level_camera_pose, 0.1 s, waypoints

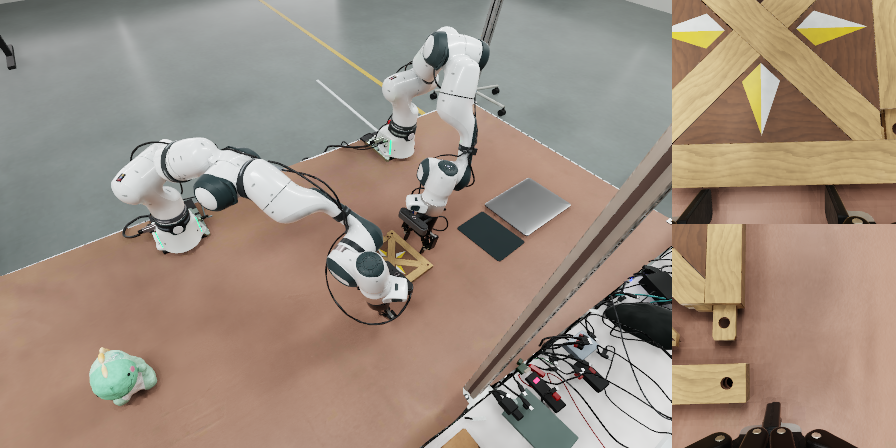R 157 1086 586, 20 97 16, 62 0 -79, 1. L 301 1095 870, -19 97 -15, -61 0 79, 80. Camera 1104, 0 75 67, 100 -1 0
R539771397520597516562500421001 L575774467481597485439500579080

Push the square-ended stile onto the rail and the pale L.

R540772397519597515562500421000 L575774467481597486439500579080
